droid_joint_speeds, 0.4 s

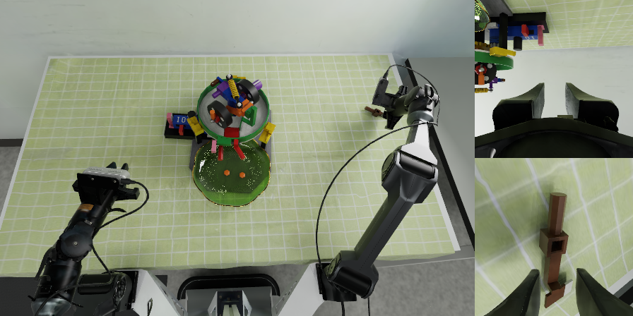R joints -29 140 -121 7 49 -100, 524 -567 54, 41 -16 -90, 83 -33 44, 26. L joints 1 42 -22 -51 12 53, 266 260 218, 89 -15 -42, 16 99 0, 23. Camera -3 1 868, 41 -4 -91, -4 -100 3

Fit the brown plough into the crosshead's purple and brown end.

[-0.04, 0.08, -0.11, 0.07, 0.12, -0.16, 0.73, 0.00, 0.00, 0.00, 0.00, 0.00, 0.00, 0.77]
